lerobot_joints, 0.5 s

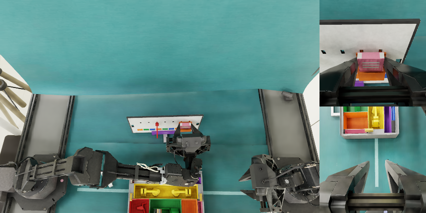R joints 16 -48 50 -9 55 18, -29 -237 224, 0 57 -82, 100 0 0, 24. L joints -1 50 -30 73 87 -111, 190 -74 135, 95 4 -30, 4 -100 0, 38. Camera -147 -4 1031, 42 3 -91, 2 -100 -2
{"right_j1.pos": 15.5, "right_j2.pos": -48.3, "right_j3.pos": 50.4, "right_j4.pos": -9.4, "right_j5.pos": 54.6, "right_j6.pos": 17.9, "right_grip.pos": 40, "left_j1.pos": -0.7, "left_j2.pos": 50.4, "left_j3.pos": -29.5, "left_j4.pos": 72.9, "left_j5.pos": 86.7, "left_j6.pos": -110.7, "left_grip.pos": 63}

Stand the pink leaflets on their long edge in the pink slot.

{"right_j1.pos": 15.5, "right_j2.pos": -48.3, "right_j3.pos": 50.4, "right_j4.pos": -9.4, "right_j5.pos": 54.6, "right_j6.pos": 17.9, "right_grip.pos": 42, "left_j1.pos": -1.0, "left_j2.pos": 47.2, "left_j3.pos": -31.6, "left_j4.pos": 72.7, "left_j5.pos": 88.4, "left_j6.pos": -106.1, "left_grip.pos": 47}
